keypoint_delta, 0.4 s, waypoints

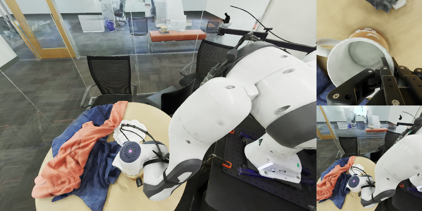R -104 734 214, -5 99 10, 41 11 -91, 8. Camera 805, 1 71 71, 100 -1 0

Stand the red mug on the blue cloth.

R506471509502500492496498507
